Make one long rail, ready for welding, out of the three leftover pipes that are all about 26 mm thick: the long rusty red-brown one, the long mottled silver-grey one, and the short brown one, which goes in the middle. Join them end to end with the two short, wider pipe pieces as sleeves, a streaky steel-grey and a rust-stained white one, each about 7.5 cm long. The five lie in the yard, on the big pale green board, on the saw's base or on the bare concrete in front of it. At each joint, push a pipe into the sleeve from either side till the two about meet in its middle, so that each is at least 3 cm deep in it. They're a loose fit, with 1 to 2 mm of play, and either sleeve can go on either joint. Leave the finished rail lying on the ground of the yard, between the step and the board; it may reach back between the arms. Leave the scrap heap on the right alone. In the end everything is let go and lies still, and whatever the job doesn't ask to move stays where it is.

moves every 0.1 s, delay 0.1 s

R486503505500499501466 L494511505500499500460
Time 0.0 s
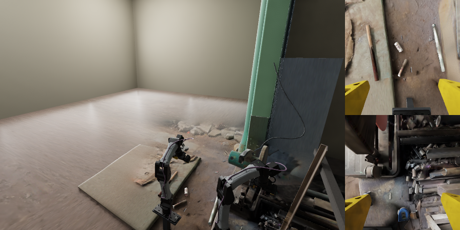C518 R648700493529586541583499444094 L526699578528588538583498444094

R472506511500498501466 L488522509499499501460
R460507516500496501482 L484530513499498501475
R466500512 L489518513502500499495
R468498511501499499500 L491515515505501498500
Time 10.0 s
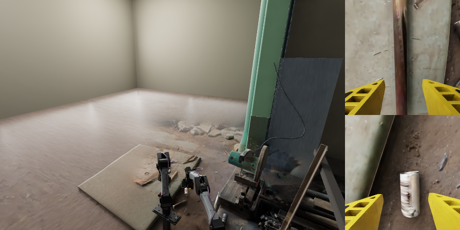C518 R536800611484590541598520493061 L491781611518594528590495457051

R499520504 L509511527506500501500
R499511506 L506509519506500501500
R499508505 L504509514505500501500
R499509504 L504511512505500500500
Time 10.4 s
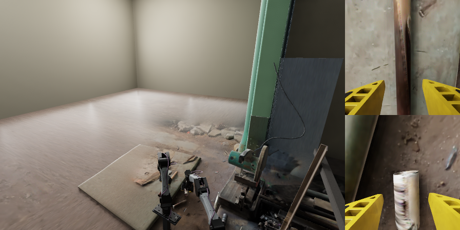C518 R535804612484589543598521494061 L492786616518594531590497457051

R500512501 L505513509503500500500
R500514499 L505511507503500500500
R500514499 L505509506
R500512499 L505509505
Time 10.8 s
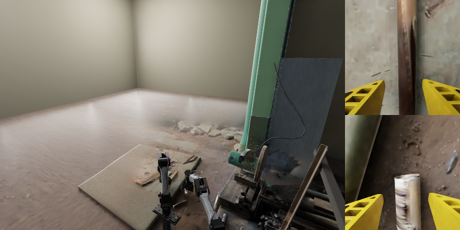C518 R535805612484589543598521494061 L491790618517593532591498458051

R500511499 L506510503
R500509499 L506511502
R500508500 L506510501
R500508500 L506507500
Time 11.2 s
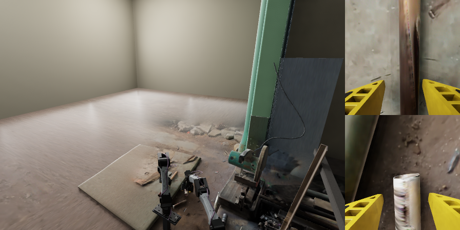C518 R535805612484589543598521494061 L491792618517593533591498458051

R499507499 L506505499
R500506499 L506504498
R500503499 L506504498
L506504498
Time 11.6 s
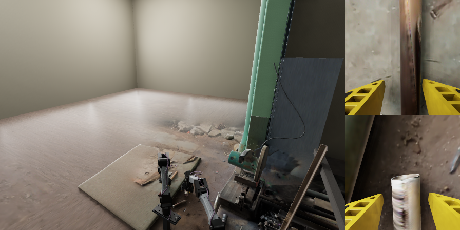C518 R535807612484589543598521494061 L492792619517593533591498458051

L505503498
R500502498 L502502499
R500502498
R500502498
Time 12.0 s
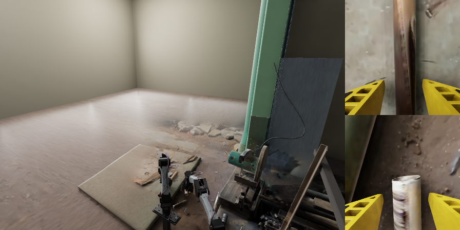C518 R535807613484589543598521494061 L493793618518593533590498457051

R500502498
R500502498
R500502498
R500502498
R500502498
R500501498
R500502498
R500501498
R500501498
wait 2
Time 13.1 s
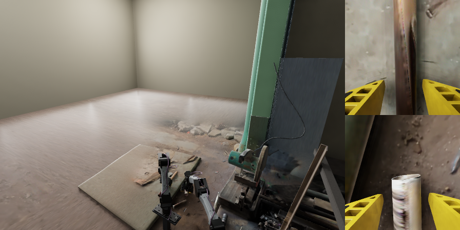C518 R535808612484589543598521494061 L493793618518593533590498457051

hold
hold
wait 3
R500499501501500500460 L500500500500500500460
R500499501501500500460 L500500500500500500460
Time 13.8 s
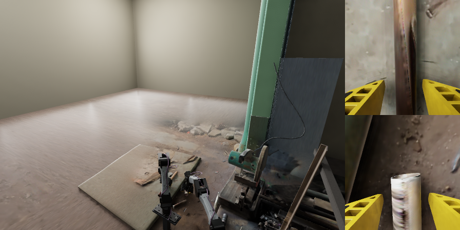C518 R535808612484589542598521494039 L493793618518593533590498457029

R500498501501500500478 L500500500500500500479
R500497502501500500487 L498500500500500501487
R500497502501500500487 L498500500500500501486
R500497502501500500487 L499500500500500501486
R500497502 L499500500
R500497502
R500497502
R500497502
R503481499 L505482502
R506465497 L510464505
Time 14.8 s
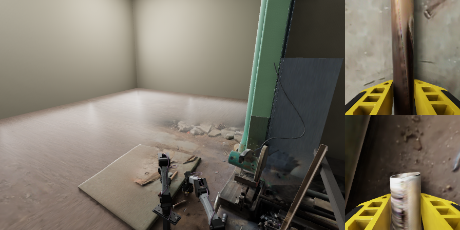C518 R535808611484589542598521494035 L493793618519592533590497457025

R513462491499502502490 L524463510499500498490
R519460490499505504490 L536464516499499494490
R522458492500508506490 L547466525502499491490
R520462501502507505490 L538470525504499491490
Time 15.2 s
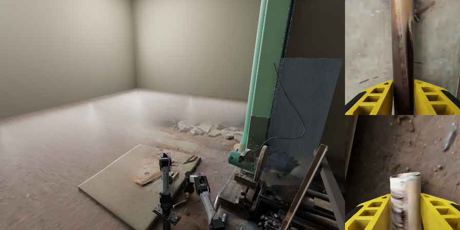C518 R538805603485592535597520490035 L500789618517595527590496457025

R522467502503508506490 L538476526504498490490
R522472498502508506490 L541482526502498489490
R524476490500508507490 L548485528502498488490
R518474497501507506490 L543484525503500489490
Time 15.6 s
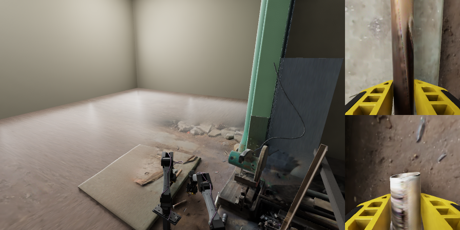C518 R546803598485593532596522482035 L509787624520595526591492459025

R519472500503507506490 L546482525503500488490
R520471499503507506490 L546480527503499488490
R523472492501508507490 L551480532503498487490
R519473498502507506490 L545480527503499488490
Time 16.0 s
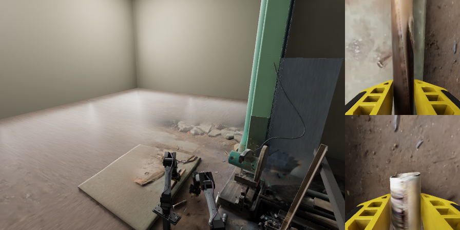C518 R552801593483594530593525474035 L520788628524594524591487460025

R521474498502507506490 L547480524503500487490
R521475496502507506490 L548481524502499487490
R522476490500507506490 L552481528502499486490
R519476495501506505490 L546480525503500487490
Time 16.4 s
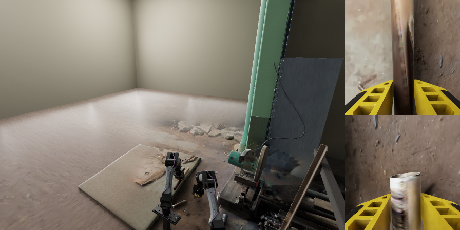C518 R559800589482594527590527466035 L530788634528593523591482462025

R520476496501507506490 L548478523502500487490
R521476493501507506490 L549478522501499487490
R523478488499508507490 L555478527502499486490
R519478493500506505490 L548478522502500487490
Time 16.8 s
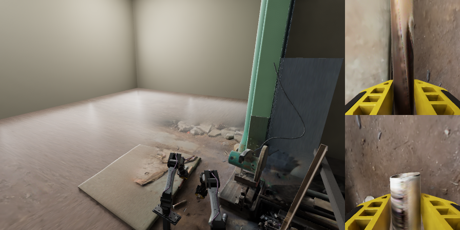C518 R565799584480595525587529459035 L541788639533592522590477464025

R512479500502504504490 L550479515502501486490
R504481504503502503490 L551480512501500486490
R500482504503501503490 L557480514501500485490
R499482505503500502490 L550479513502500486490
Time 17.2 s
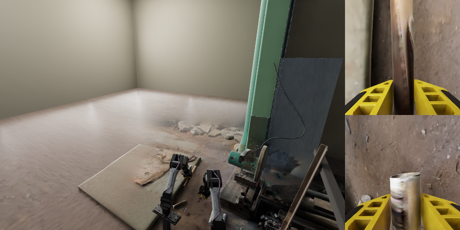C518 R569798583480595525584530455035 L552790641537591520589471465025

R500482506503500502490 L552479507502501486490
R500482507503500502490 L552479503502500486490
R500483506503500502490 L558480503502500485490
R500488505 L551479505503501485490
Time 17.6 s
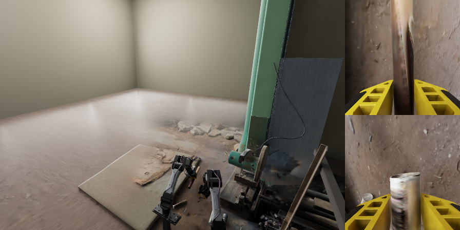C518 R568794583478594527584532456035 L564792639541590517588465468025

R500493504 L553478503504501484490
R501498502 L554478503505500484490
L556478503505500484490
L549478504506501485490
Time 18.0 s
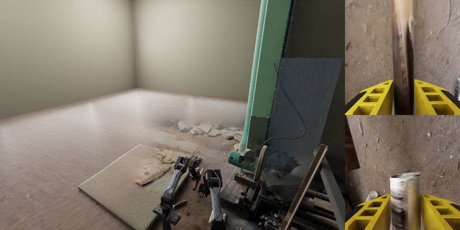C518 R568793584477593528584533457035 L574794635545588516587461470025

L545479502505501486490
L540478503506501487490
L536478505507501488490
R501502500 L531479506507501489490
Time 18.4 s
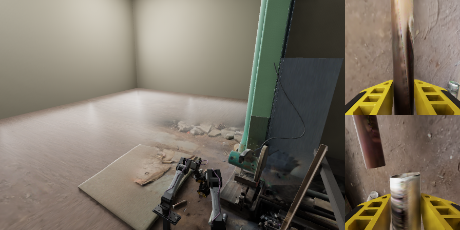C518 R568793584477593528584533457035 L581795633548586516586458471025

L528481503506502491490
L526483503505502491490
R501502500 L524483503506502492490
L523484503506501492490
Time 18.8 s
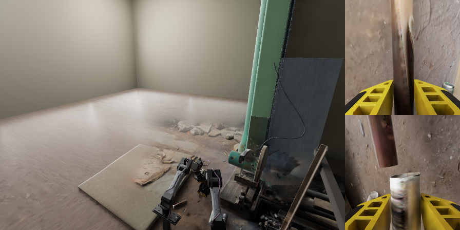C518 R568793584477593528584533457035 L585795631549586516585457470025

R500502500 L523484503506501492490
R500502500 L524483504506502492490
R500502500 L525481506506502491490
R500502499 L523480508507502491490
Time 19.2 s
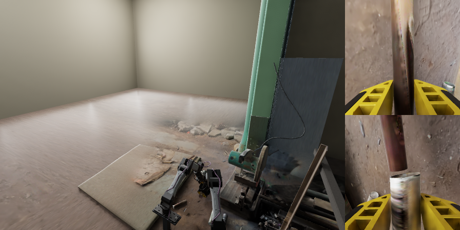C518 R568793585478593528584533457035 L586797629549586516585457471025

R500503499 L520480509507502492490
R500503499 L518479510506501492490
R500502499 L517480510506501492490
R500503499 L517480510506502492490
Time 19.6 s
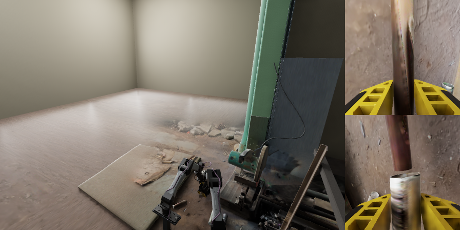C518 R568793585478593528584533457035 L587797629549586516585457471025

R500503499 L517479510506502492490
R500502499 L516480509506502492490
R500502499 L514482507505502493490
R500502499 L512484505503502495490
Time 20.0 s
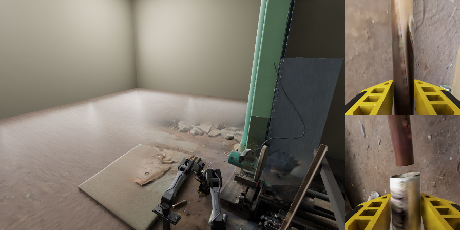C518 R568793585478593528584533457035 L589795630552583519584455469025

R500502499 L507486504502501496490
R500502499 L504488503
R500502499 L503489504
R500502499 L502490505
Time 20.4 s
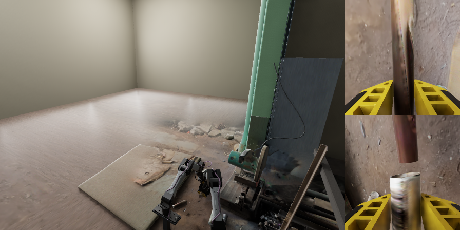C518 R568793585478593528584533457035 L590794630554582518582453468025

R500502499 L502490505
R500502499 L501490504
R500502499 L501491504
R500502499 L500493502
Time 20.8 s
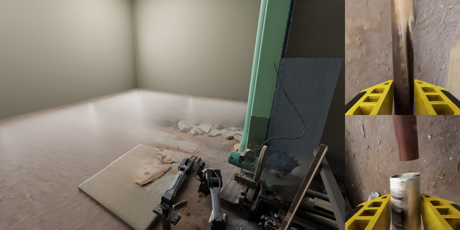C518 R568793585478593528584533457035 L591794630554582519582453467025

R500502499 L500493502
L500494502
L500495502
L499497501
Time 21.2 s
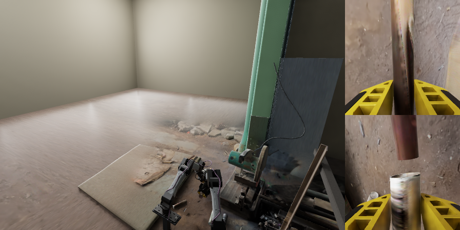C518 R568793584478593528584533457035 L591792631555581520582453467025

hold
L499502500
L499502499
L499502499
R503501502503500498490 L499502499
R505501505505500497490 L499502499
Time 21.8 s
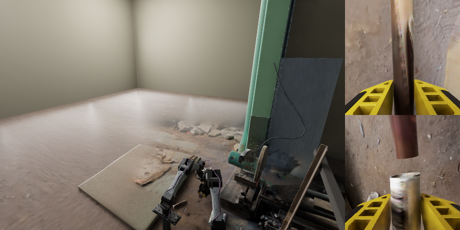C518 R568793585478593528584533457035 L591791631555581520582453467025

R506501505506500497490 L499502499
R506499507505499498490 L499502499
R507496510504499498490 L499502499
R506495512503499499490 L499502499
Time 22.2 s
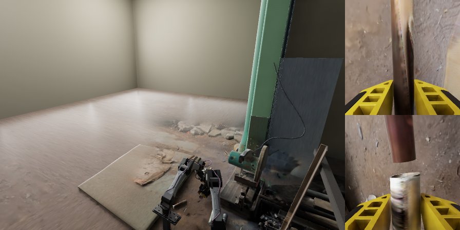C518 R569794585479593531584533457035 L591791631555581520582453467025

R505495512 L499502500
R504495510 L499502500
R503496505
R502497502
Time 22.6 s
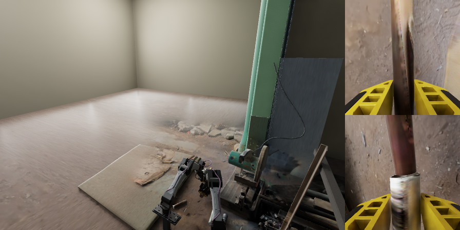C518 R571794588479592533584534457035 L591792631555581520582453467025

R501497501
R501497502
R501497502
R501497502
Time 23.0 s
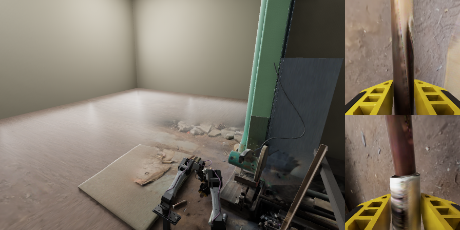C518 R571793588479592533584534458035 L591792631555581520582453467025

R501498501
hold
hold
hold
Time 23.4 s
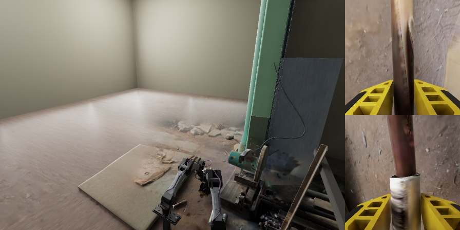C518 R571793588479592533585534459035 L591792631555581520582453467025

hold
R500502502
R500504503
R501506504
R501506503
R501505504502500499490
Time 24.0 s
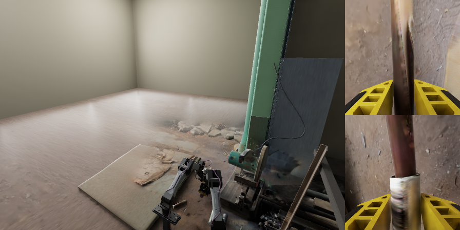C518 R571795589479592532585533459035 L591791631555581520582453467025

R501502504503500499490
R502501506506500497490
R502501506508500497490
R502501503506500497490
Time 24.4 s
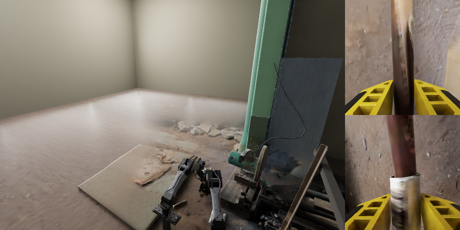C518 R571795590480591536585534460035 L591792631555581520582453467025

R501499501504500498490
R500497499 L501501497
R500497499 L501501497
R500497498 L501501497
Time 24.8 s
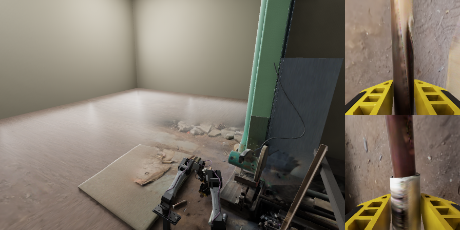C518 R571796591480590538585535461035 L591792632554581521582454466025

R501497498 L501501497
R501497498 L501501497
R501497498 L501501497
R501497499 L500501498
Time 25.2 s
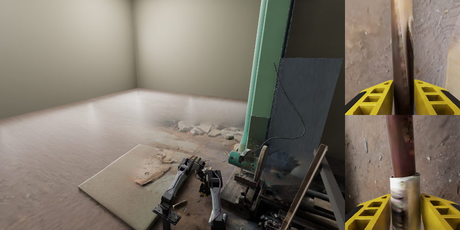C518 R572796591481590539585535462035 L591791631555581520582453467025

R501498499 L499502499
R500498500 L499502499
L499502499
hold
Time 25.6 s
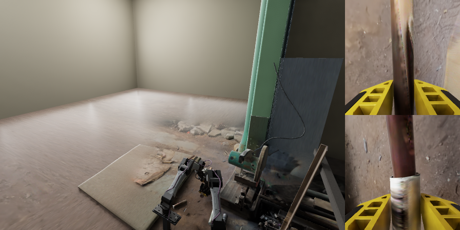C518 R572795591481590539585535461035 L591791631555581520582452467025

L499502500
R501499502503501499490
R502499503505501498490
R503500505509501496490
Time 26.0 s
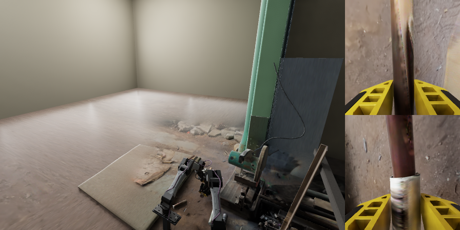C518 R572795590482590540586534461035 L591792631555581519582452468025

R504501508511501495490
R505501512512501495490
R506500514511501495490
R506500515511501496490
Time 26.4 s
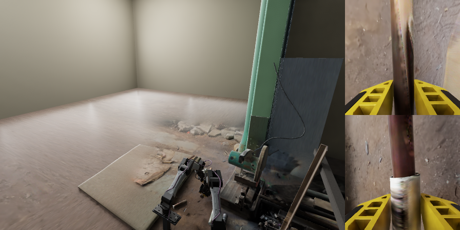C518 R572796591485587547587535464035 L591791631555581519582452467025

R505502514508500496490 L500504501501500502490
R505504513505500497490 L499508500501500503490
R504506512503500497490 L498511500501500504490
R503509511 L497516499500500505490
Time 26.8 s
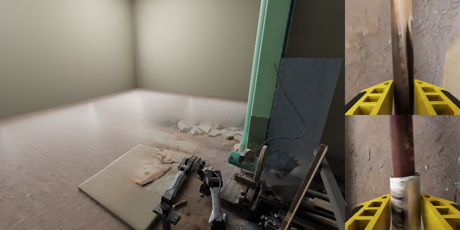C518 R574795593488585551587534465035 L592790632555581520581452467025

R502513510501499498490 L496520498500500507490
R502515510 L496522497500500507490
R502517509499499499490 L495524496500500508490
R501517509 L495524496500500508490
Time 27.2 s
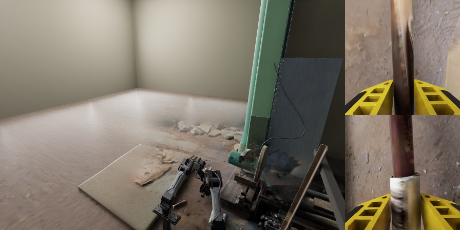C518 R574797594489585551588532465035 L592792632554582520583454467025

R501516509499499499490 L495523497500500508490
R500516509 L495523497500500508490
R501516509499499499490 L495523497500500508490
R501516509 L495522496500500508490
